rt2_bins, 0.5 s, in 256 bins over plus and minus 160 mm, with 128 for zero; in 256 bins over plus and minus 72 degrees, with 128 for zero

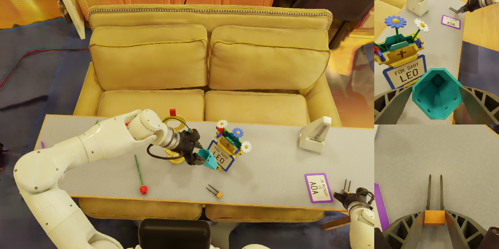R 319 -719 231, 60 -26 -76, -39 -92 1, 25. L 390 -70 468, -3 -68 -73, -94 -22 24, 62. Camera 12 -34 1450, 46 2 -89, 4 -100 -1

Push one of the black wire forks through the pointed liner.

0 127 213 197 120 148 162 255 128 128 128 128 128 128 193
